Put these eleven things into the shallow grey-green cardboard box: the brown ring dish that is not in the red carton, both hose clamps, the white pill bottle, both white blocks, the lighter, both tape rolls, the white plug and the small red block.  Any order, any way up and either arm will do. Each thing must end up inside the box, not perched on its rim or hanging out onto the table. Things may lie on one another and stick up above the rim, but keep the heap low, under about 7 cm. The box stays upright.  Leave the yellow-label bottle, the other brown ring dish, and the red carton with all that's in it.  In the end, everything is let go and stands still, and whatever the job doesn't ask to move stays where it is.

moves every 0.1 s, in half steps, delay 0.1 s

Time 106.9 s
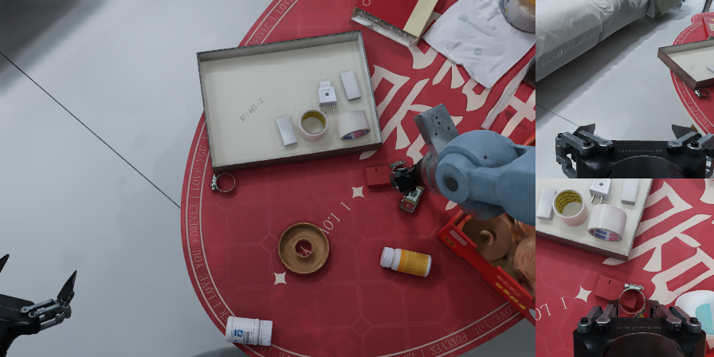C576 R555769321489597523590500543035e611626270 L418745282520560578597497477104e434706139

R500448500
R500456500
R502470500
R502486498e493480495
R502496500e492486502
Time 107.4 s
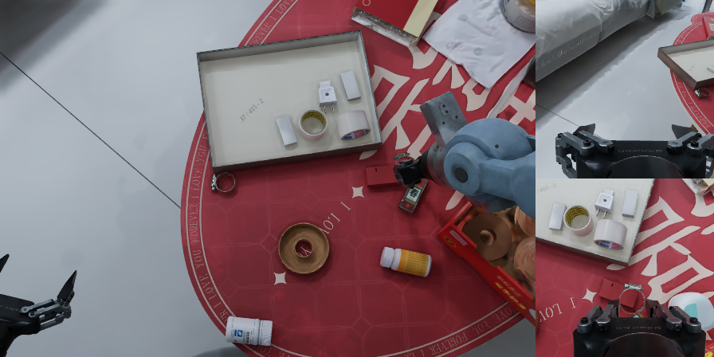C576 R554759321489597523590500543035e613620265 L418745282520560578597497477104e434706139

hold
hold
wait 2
R489490523
R475480545
R467482563
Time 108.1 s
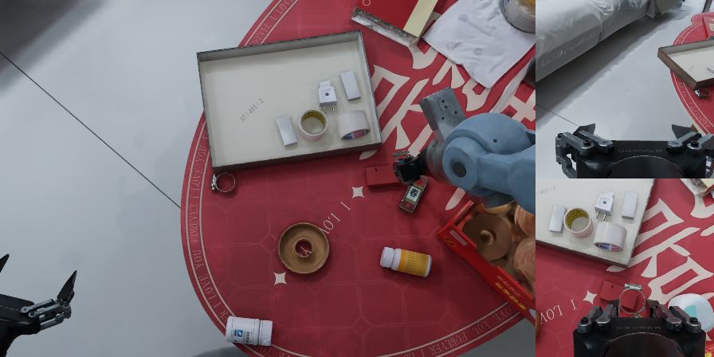C576 R553758323489597523590500543035e610619267 L418745282520560578597497477104e434706139

R469492564
R469498564e444494541
R469498564e439492540
R472498566
R474500565
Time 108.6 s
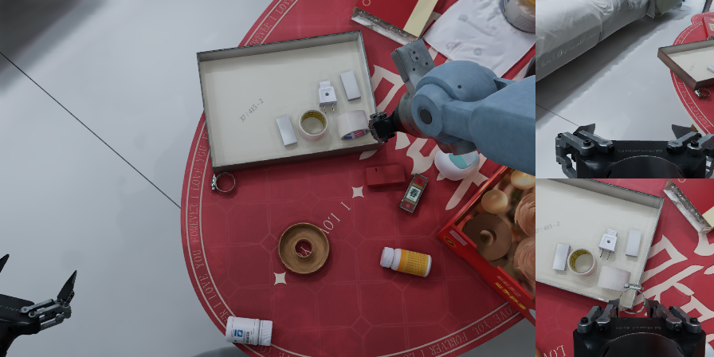C576 R544756338489597523590500543035e597617276 L418745282520560578597497477104e434706139

R468500567
R468500567e440506532
R467500565e435504531
R474498567
R476504565
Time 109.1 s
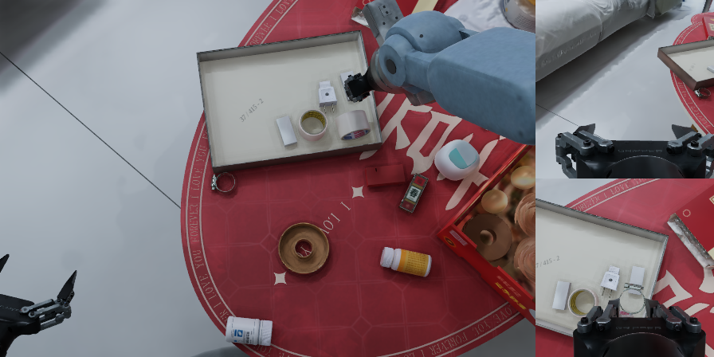C576 R536756354489597523590500544035e584620285 L418745282520560578597497477104e434706139

R469508564
R469518562
R470526560e445540527
R480538548e452544523
R489540535
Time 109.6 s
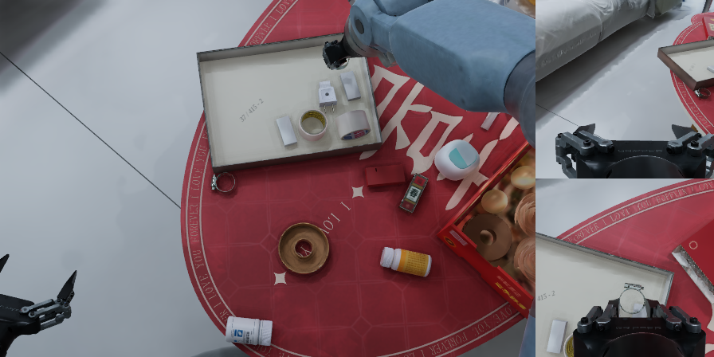C576 R527760369488597523590500544035e572628291 L418745282520560578597497477104e434706139

R499538521
R498532511
R501528506
R500526502
R500520502
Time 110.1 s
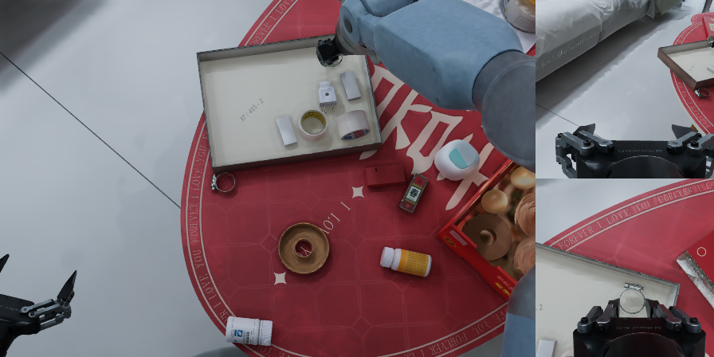C576 R526768373489597523590500543035e567636294 L418745282520560578597497477104e434706139

R500516502
R500514502
R500514500
R500514500
R502510500
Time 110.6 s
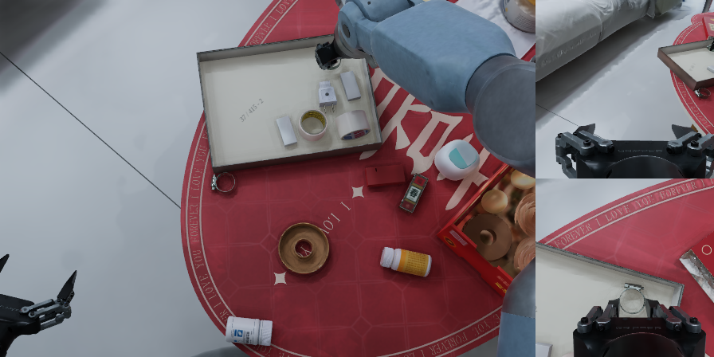C576 R526772373489597523590500543035e567639294 L418745282520560578597497477104e434706139

R502508500500500500514
R500506500500500500510
R502506500500500500508
hold
hold
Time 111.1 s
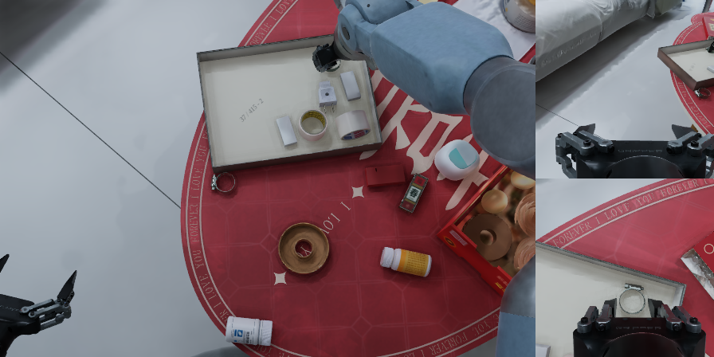C576 R526773373489597523590500543043e567639294 L418745282520560578597497477104e434706139

hold
R502474500
R502444498
R506430490500504500505
R507436476500508500505
R512452454500508500509
R514462446500506500506
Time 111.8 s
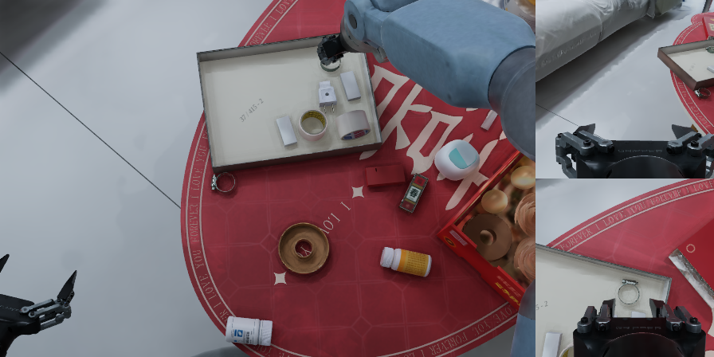C576 R528761370490596524592499539048e571629292 L418745282520560578597497477104e434706139

R518478434498508500509
R521486432498508500507
R525496427498508500510
R523498429498510500507
R523502427498510500511
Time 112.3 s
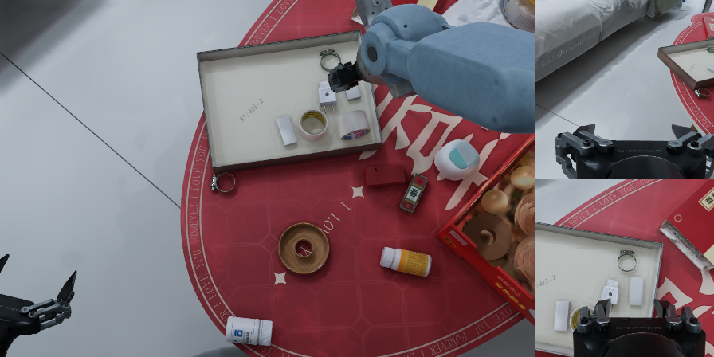C576 R534756355492596525595500532062e581619285 L418745282520560578597497477104e434706139

R521500430498510500508e552492476
R523502429498510500511e558498475
R517500431498510502507
R517500429498508500506
R521500430498508500500
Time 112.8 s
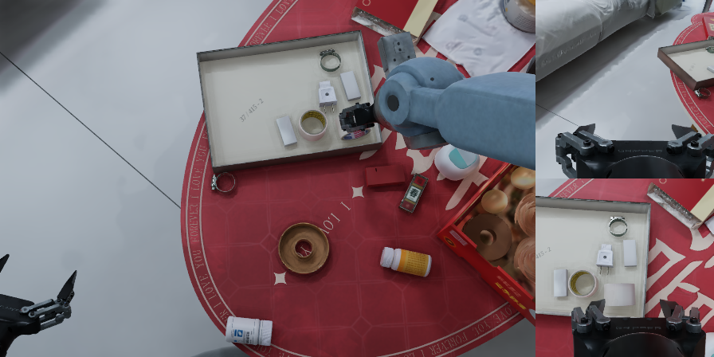C576 R540756339494596526598500522076e592617279 L418745282520560578597497477104e434706139

R523506429498510500500e557514473
R524510433498510500500e561524472
R506510456
R505516466500502500500
R512524471502504500500
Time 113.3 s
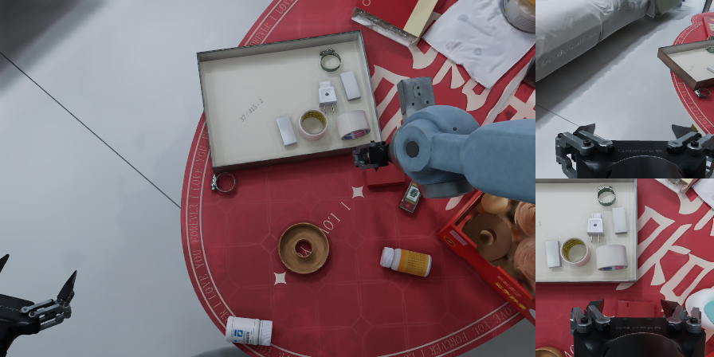C576 R546758325496597526599500515078e602619274 L418745282520560578597497477104e434706139

R514528462498504500500e529532493
R507516478e527528492
R498516490
R498518498500502500500
R502520498
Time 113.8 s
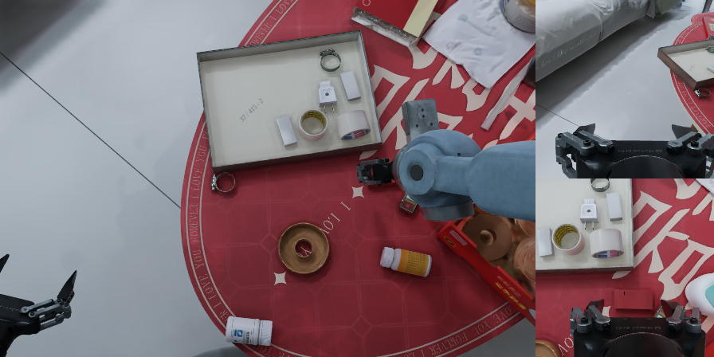C576 R548763321497596526599500513078e606624273 L418745282520560578597497477104e434706139

R500516500e509524502
R500514500e510524500
R500514498
R500512500500502500500
R500510502
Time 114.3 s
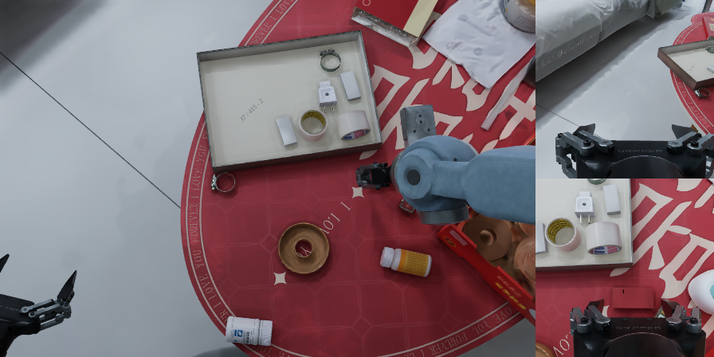C576 R548767320497597526599500512078e607628274 L418745282520560578597497477104e434706139

R500508500
R500504500e508512498
Re508510498
hold
hold
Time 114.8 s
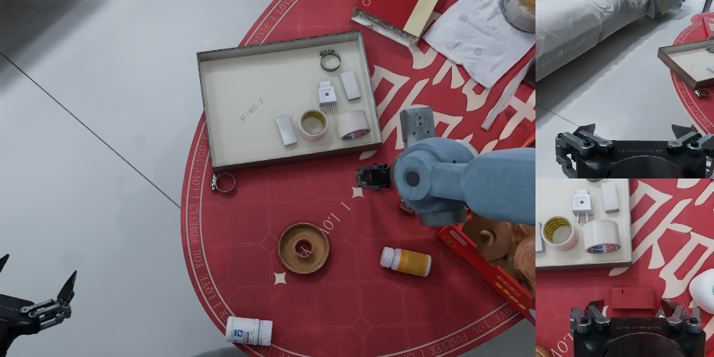C576 R548768320497597526599500511078e607630275 L418745282520560578597497477104e434706139

hold
R499512504
R500524508
R497526507
R497522507
R497516505
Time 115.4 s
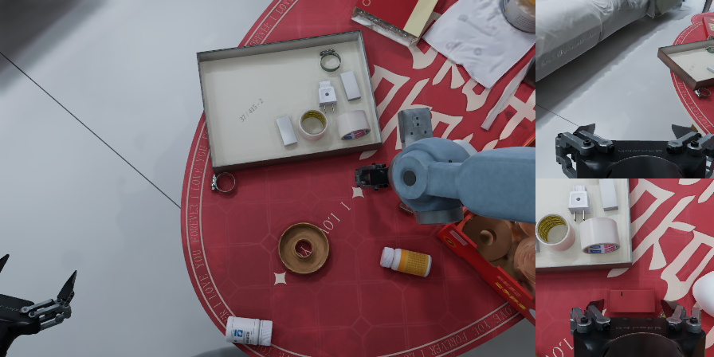C576 R548772321497597526599500511078e606632276 L418745282520560578597497477104e434706139

R499512504
R498506502500500500460e506512499
R498502502500500500460e506510499
R498500500500500500460
R498500500500500500460
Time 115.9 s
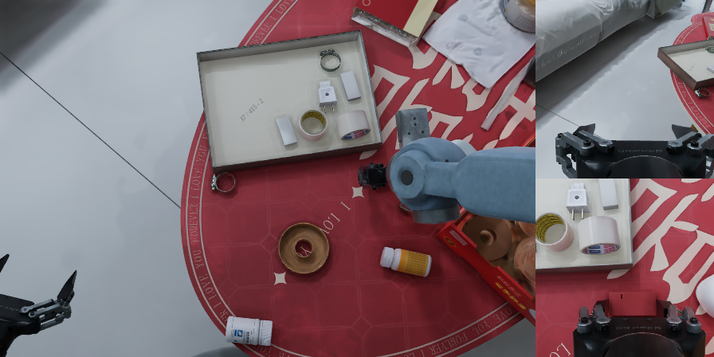C576 R548774322498597526599500511063e606635277 L418745282520560578597497477104e434706139

R498500500500500500460
R500500500500500500460
R500488500
R500474500
R498456500
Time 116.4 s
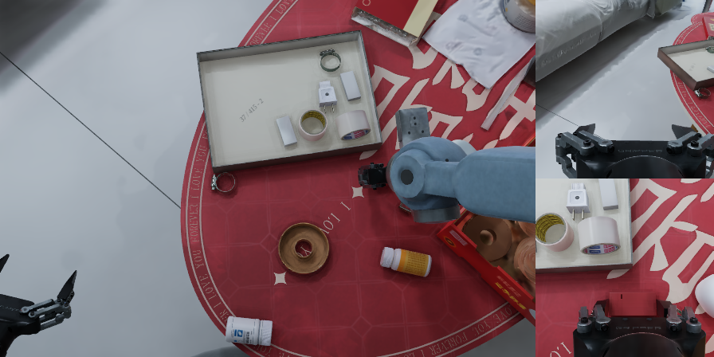C576 R548773322498597526599499511063e606634276 L418745282520560578597497477104e434706139

R498446500
R497454503
R498468502e520494481
R500484498e517504486
R498494498
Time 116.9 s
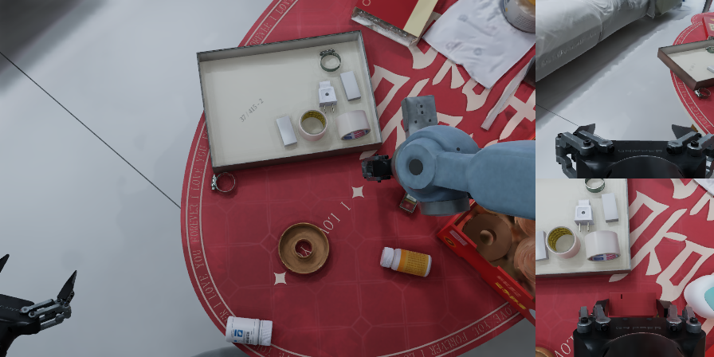C576 R548763322498597526599499511063e609629273 L418745282520560578597497477104e434706139

hold
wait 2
R486480509
R472462521
R454462541
R449476546
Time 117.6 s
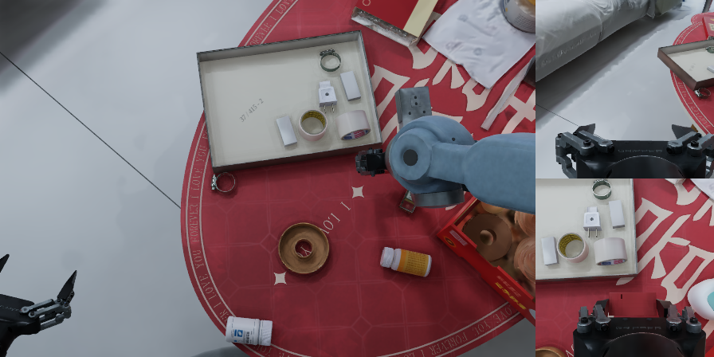C576 R544759324498597525599500511063e608628273 L418745282520560578597497477104e434706139

R447488547e470522531
R447494547e472532531
R445500545
R445498547
R447498547
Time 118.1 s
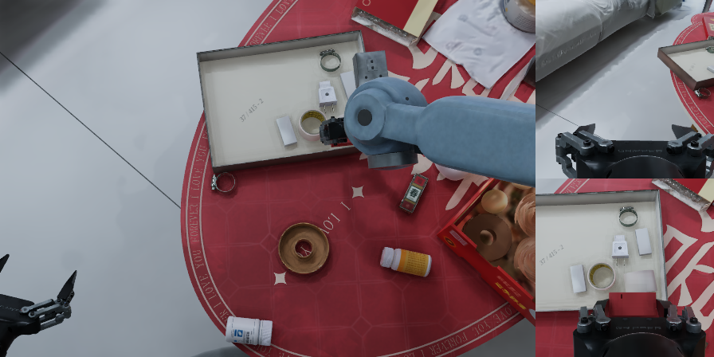C576 R530756335498597525599500511063e598632281 L418745282520560578597497477104e434706139

R447498547e467538526
R447500547e471548525
R445504545
R445502545
R447500549
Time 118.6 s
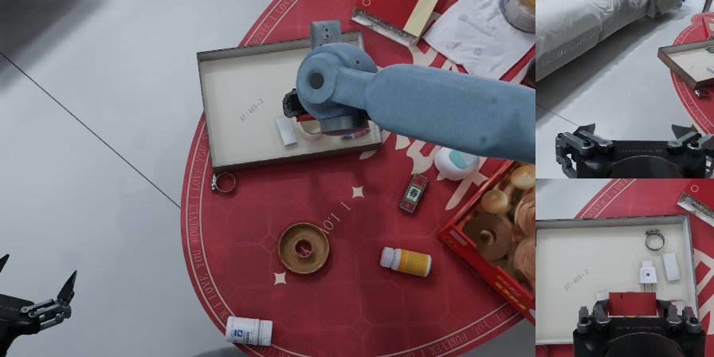C576 R516757346498597525599499512063e588640288 L418745282520560578597497477104e434706139

R453510545e463550519
R456520541e469564515
R473542518
R490548508
R502544502
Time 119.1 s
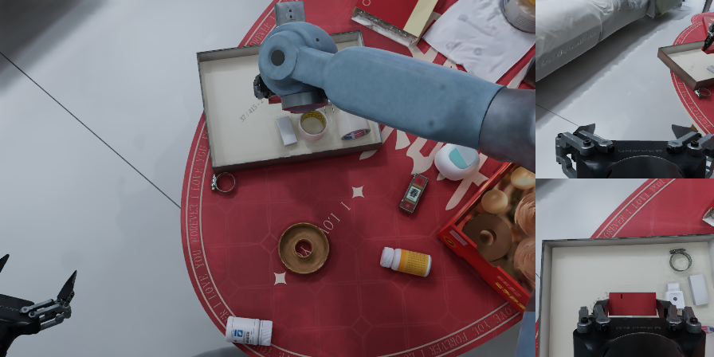C576 R506762354497597526599500511063e579650293 L418745282520560578597497477104e434706139

R502536500e504544499
R498528502e505542497
R498526498
R500518502
R498514500
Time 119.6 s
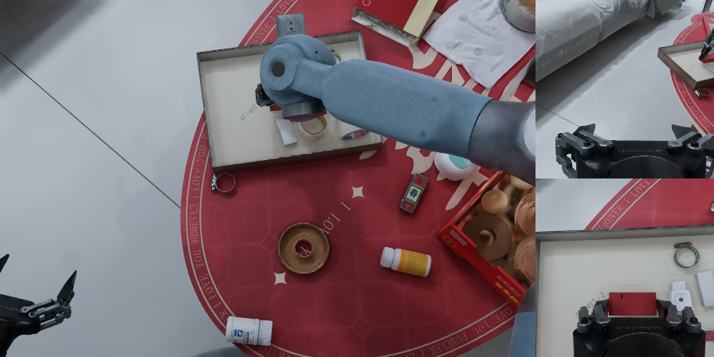C576 R507770354498597526599499511063e578657293 L418745282520560578597497477104e434706139

R498514500
R498514500
R498514500
R500508500
R500506500500500500514
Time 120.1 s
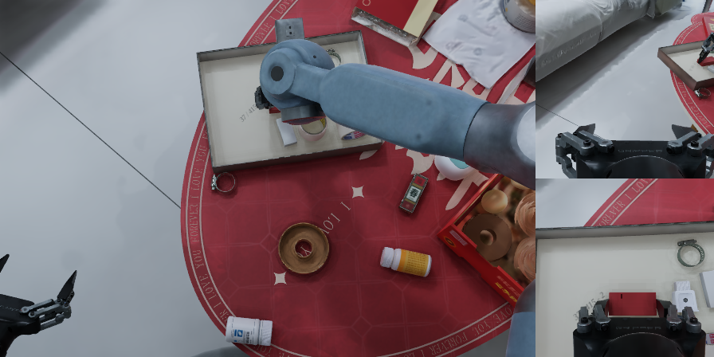C576 R507773354498597526599500511063e578659293 L418745282520560578597497477104e434706139

R498506502500500500510
R500504502500500500508
hold
hold
hold
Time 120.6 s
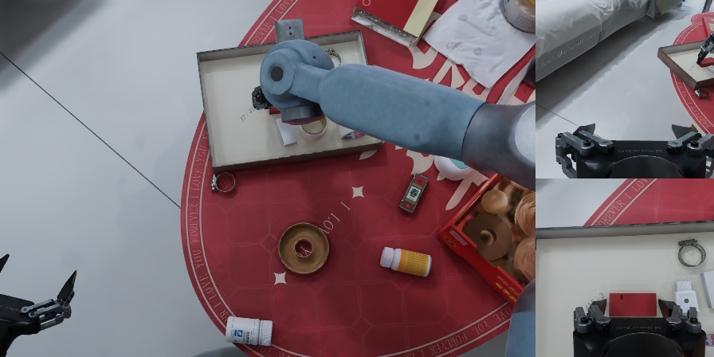C576 R507774354498597526599500511072e578659293 L418745282520560578597497477104e434706139

R502474498
R502444498500504500500
R509428494500508502500
R515432486502508502500
R530448471502510500492e553494482
R534460460500510502492e560506476
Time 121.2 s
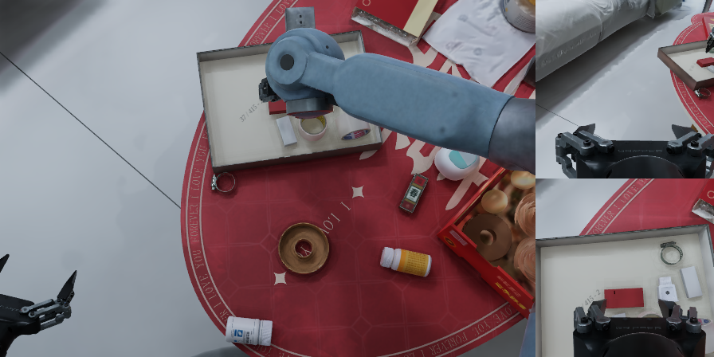C576 R511761352500597526600499505071e584653291 L418745282520560578597497477104e434706139

R538478452498512502490
R544484451498514500494
R544490451500514502492e555512471
R547494453500514502494e556516467
R545502445498516500491
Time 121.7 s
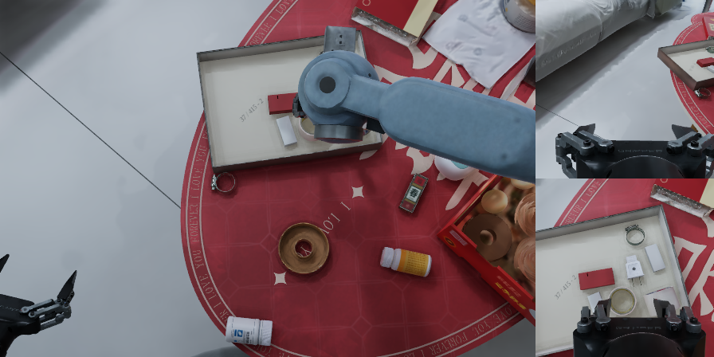C576 R523756341502596526600500492058e598654284 L418745282520560578597497477104e434706139

R546500449498516500494
R546500449498514500491
R550500450500516500494
R550502448500516500492
R550502448498516500495
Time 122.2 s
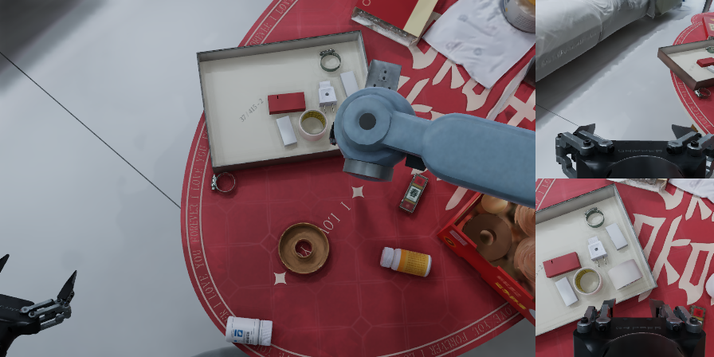C576 R536756329506596526597500477045e610655276 L418745282520560578597497477104e434706139

R550502448498514500500
R550502450500514500500
R552508449500514500500
R550514450498514500500
R528510469498508500500
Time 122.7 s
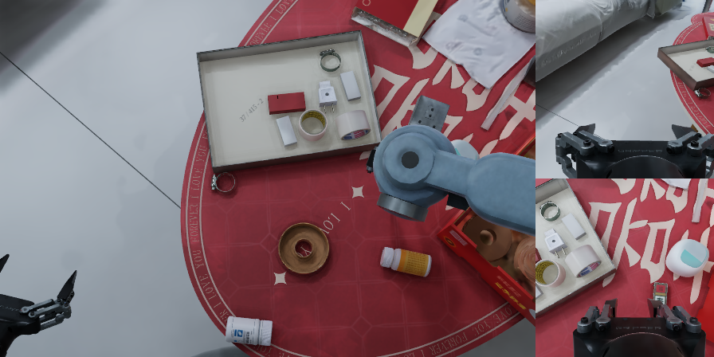C576 R550756317509597524593500463042e621655265 L418745282520560578597497477104e434706139

R522516479500506500500
R529522481500506500500
R532526476498506500500
R516514488e506490492
R509516494500504500500e498492502
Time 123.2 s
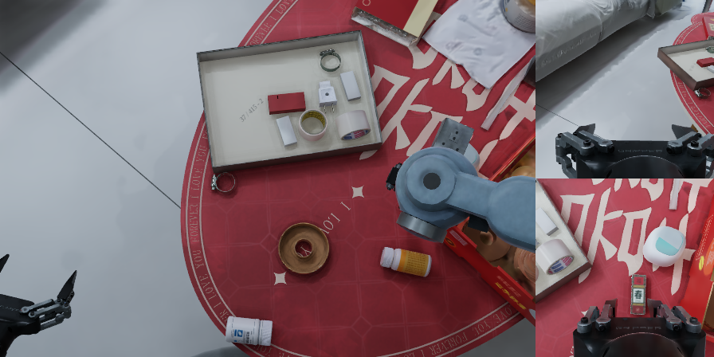C576 R557761312511597523591500458042e625656259 L418745282520560578597497477104e434706139

R508516500
R508520500
R506518499500502500500
R506514499
R506512501500504500500
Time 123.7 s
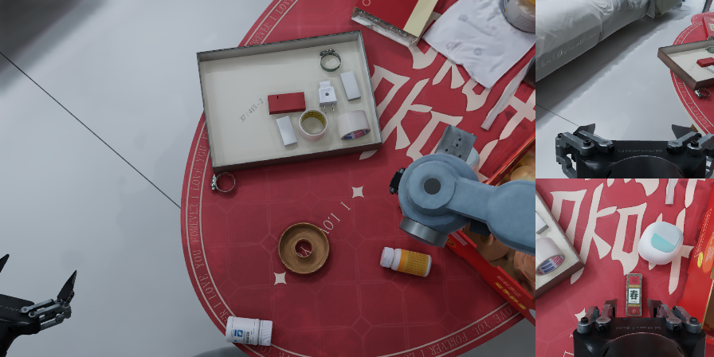C576 R558765312511597523590500457042e625655259 L418745282520560578597497477104e434706139

R506512501
R504514499
R504512499
R502506500e495494507
Re495492507
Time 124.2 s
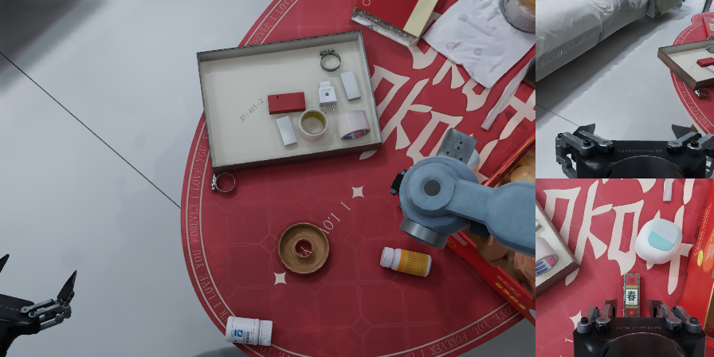C576 R560768312511597523589500455042e625656259 L418745282520560578597497477104e434706139

hold
hold
hold
R499512504
R501524506500502500500
R505528505
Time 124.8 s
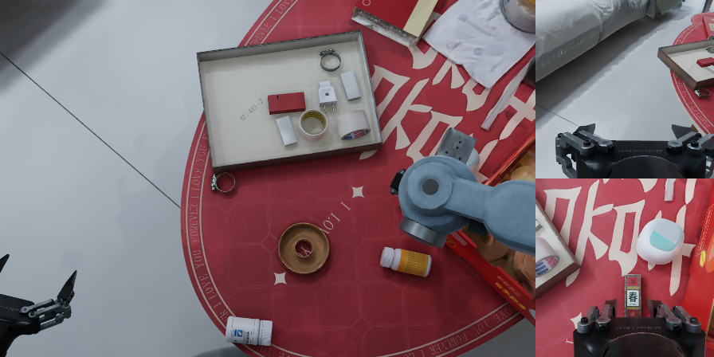C576 R559769312511597524589501455042e624656261 L418745282520560578597497477104e434706139

R505524505
R503518503
R504514501
R502508502500500498460
R502504500500500498460
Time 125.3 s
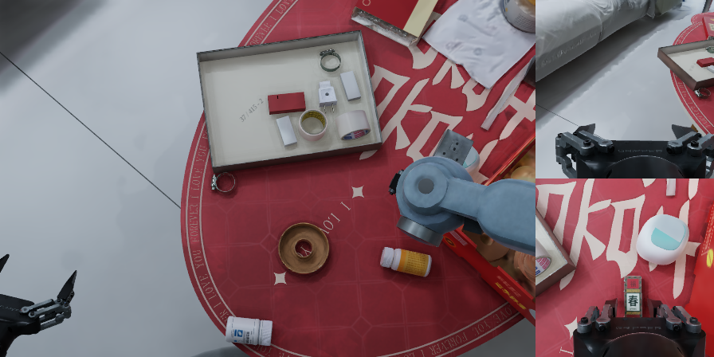C576 R560774313512597523589500454036e623658262 L418745282520560578597497477104e434706139

R500502500500500500470
R502502500500500500477
R502502498500500500477
R502502498500500500477
R502488498
R502476498
R498456502
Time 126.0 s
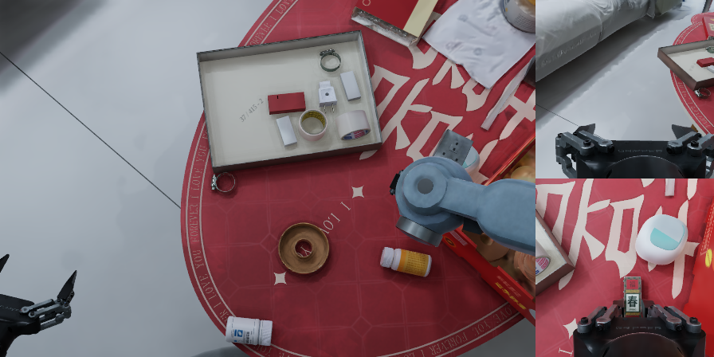C576 R560773313512597523589500454023e623657262 L418745282520560578597497477104e434706139

R497442505
R497450505
R497464503
R496482501
R497492503
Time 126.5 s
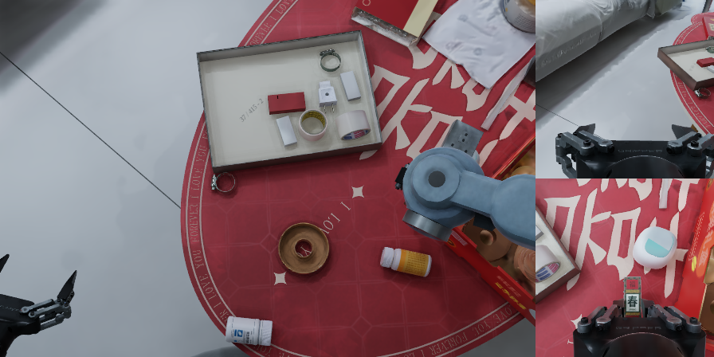C576 R560763313512597523589500454023e625653259 L418745282520560578597497477104e434706139

R498496502
R498496502
R498496500
R498496502
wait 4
R483480506500496500490
R466462512500492500490
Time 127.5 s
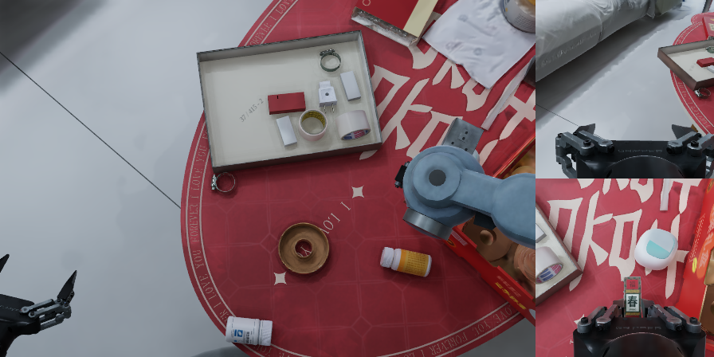C576 R560762313512597523589500455023e625653260 L418745282520560578597497477104e434706139

R446464523500486502490
R440478524500486500490
R440490526502486500490
R438494526502484500490
R438498526500482500490
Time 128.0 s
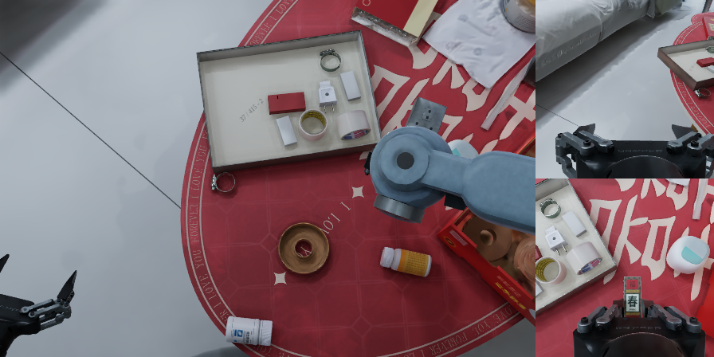C576 R546756318509597524594500466023e618651268 L418745282520560578597497477104e434706139

R436500527500480500490e461514537
R439500528500480500490e462518533
R438502524500482500490
R438502526500482500490
R436502527500480500490
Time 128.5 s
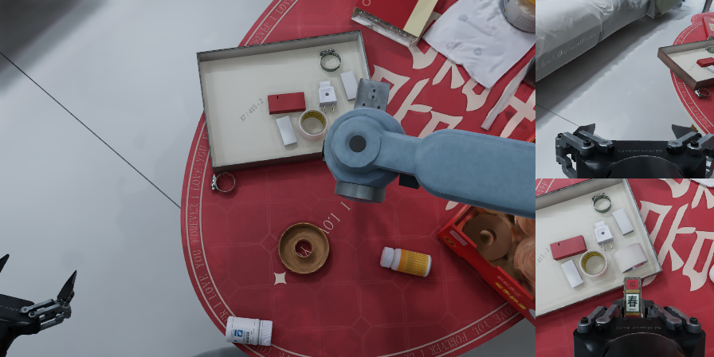C576 R529756324505597525599500483023e607653278 L418745282520560578597497477104e434706139

R439502528500480500490
R438502526500482500490
R438502526502482502490
R436502527502482502490
R438506526500484500490
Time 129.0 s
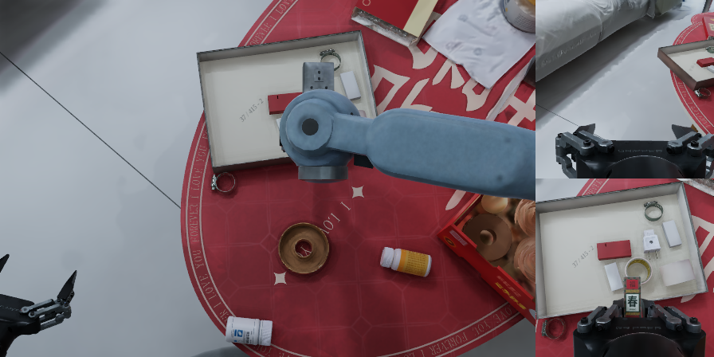C576 R513756331500597526600500502023e595654286 L418745282520560578597497477104e434706139

R437506529500486500490
R441516528500488500490e451524519
R442524525500488500490e451530517
R464542512500494500490
R485546507
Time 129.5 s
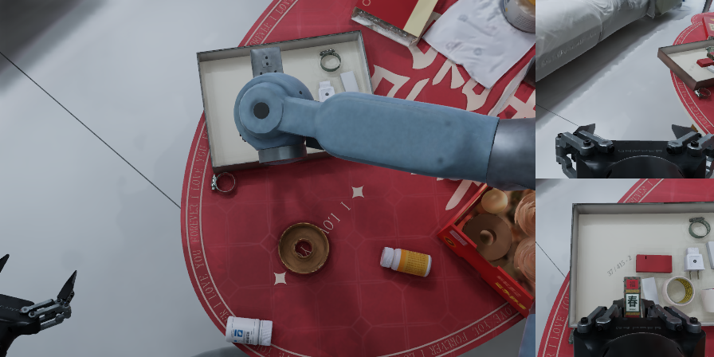C576 R498759337496597526599500515023e583658291 L418745282520560578597497477104e434706139

R498546502498498500490
R498538500
R502530500
R502526498
R500522500
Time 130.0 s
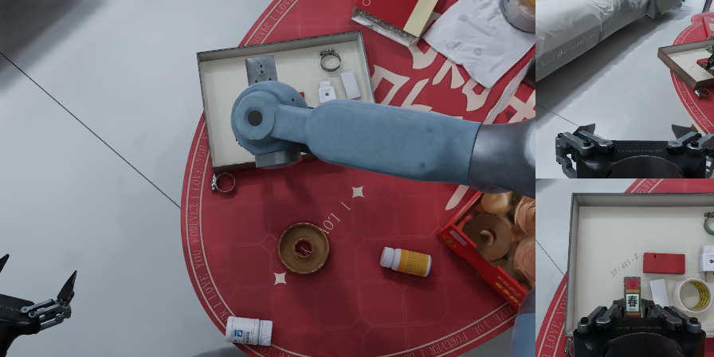C576 R496768337496597525599500516023e580663291 L418745282520560578597497477104e434706139

R500520500
R500518498
R500516498e491494504
R500514498e489492505
R502508502
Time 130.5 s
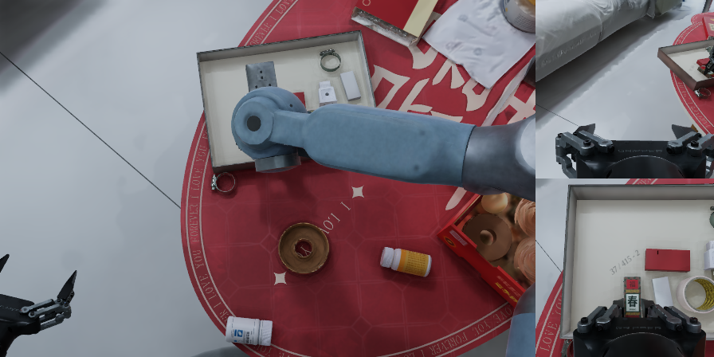C576 R496772337495597525599501516023e579664292 L418745282520560578597497477104e434706139

R500506502502500500514
R500506500502500500510
R500506498500500500508
R499506496
R500506498
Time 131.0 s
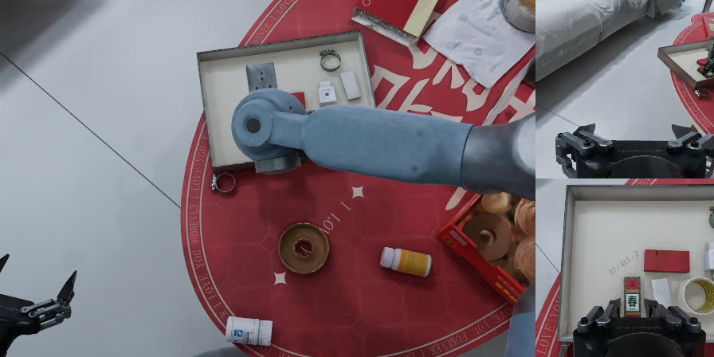C576 R496773337496597526599500516032e579663292 L418745282520560578597497477104e434706139

R500504498
R500504498
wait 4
R500472498500502500500
R497444497500504500500
R483430489500508500509
R476438475500512500509
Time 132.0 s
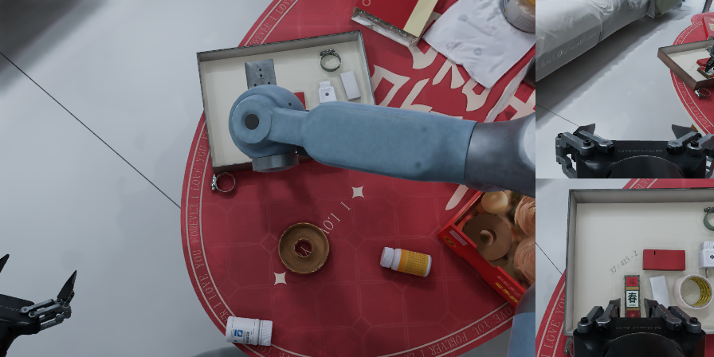C576 R496767336497597525599500513034e578661292 L418745282520560578597497477104e434706139

R464458457500514502514
R458472448500516502509
R454488443500516500514
R454496443500516500510e461524507
R473500461500508500506e478520503
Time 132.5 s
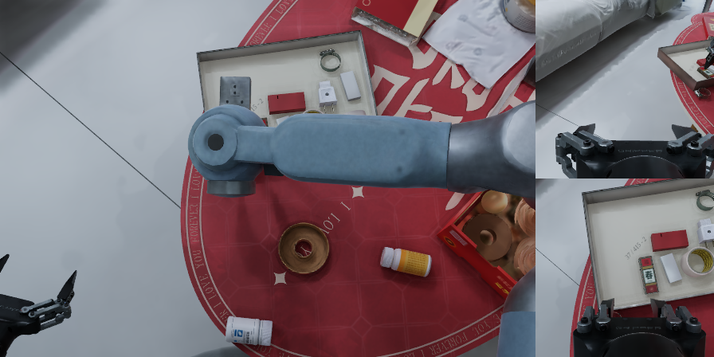C576 R487759325501596526600500497053e573660294 L418745282520560578597497477104e434706139

R476506468498506502500
R477510470500510500500
R472512465500510500500
R483506479
R494512491
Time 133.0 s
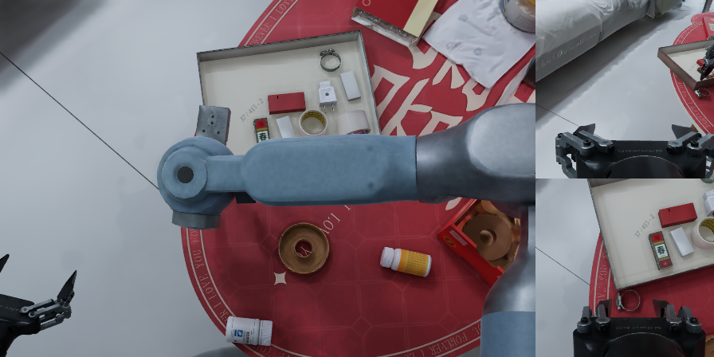C576 R481761317503597526599500489056e566664295 L418745282520560578597497477104e434706139

R497518497500504500500
R497522495
R496516499500504500500
R496512499
R498512498
